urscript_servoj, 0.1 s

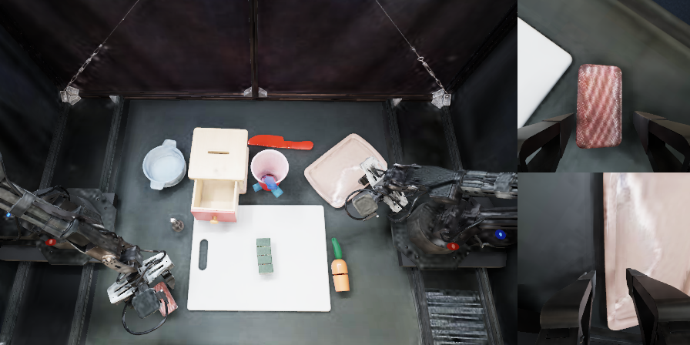R joints -32 -24 73 -12 24 -62, 125 -312 28, 24 20 -95, 73 61 31, 31. L joints -27 -6 60 -42 17 65, -168 230 26, -35 -23 -91, -59 81 2, 61. Camera -208 -20 933, 38 1 -92, 1 -100 0
servoj([-0.5646, -0.4198, 1.2655, -0.2081, 0.4186, -1.0822]) # right
rq_move(127) # right
servoj([-0.4724, -0.1108, 1.0426, -0.7388, 0.3054, 1.1329]) # left
rq_move(2) # left

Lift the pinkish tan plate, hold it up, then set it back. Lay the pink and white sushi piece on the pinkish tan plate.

servoj([-0.5781, -0.3817, 1.2760, -0.2373, 0.3640, -1.0505]) # right
rq_move(131) # right
servoj([-0.4775, -0.0844, 1.0256, -0.7947, 0.2868, 1.1831]) # left
